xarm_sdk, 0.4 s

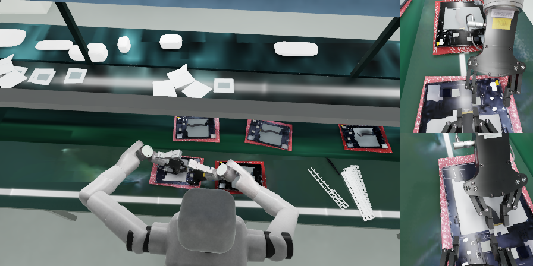R 360 86 46, 14 71 -69, 98 -20 0, 49. L 404 121 51, -4 -79 -61, -100 4 0, 17. Camera -88 35 1317, 50 1 -87, 5 -100 2
right.set_servo_cartesian([360.0, 85.7, 45.9, 180.0, -46.1, 78.6])
right.set_gripper_position(591)
left.set_servo_cartesian([403.5, 120.6, 51.0, 179.6, -52.4, -92.2])
left.set_gripper_position(204)

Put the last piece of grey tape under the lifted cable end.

right.set_servo_cartesian([336.7, 73.4, 51.7, 180.1, -46.1, 78.4])
right.set_gripper_position(611)
left.set_servo_cartesian([402.2, 112.2, 37.7, 179.9, -38.6, -93.0])
left.set_gripper_position(169)
